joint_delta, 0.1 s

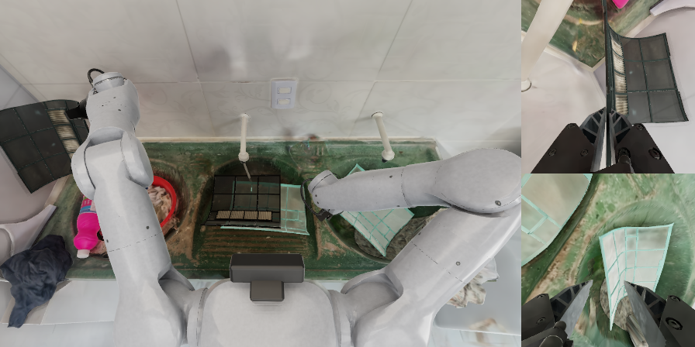R joints -135 55 114 -128 143 38 -49, 328 -243 68, 19 -34 -92, 56 -74 38, 46. L joints 150 73 -74 -45 -8 -28 -42, 569 615 285, 21 81 -55, -76 49 43, 3. Camera 4 2 889, 49 3 -87, 1 -100 -2

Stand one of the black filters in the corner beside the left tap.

R500500500500500500500501 L527491492523512503548497
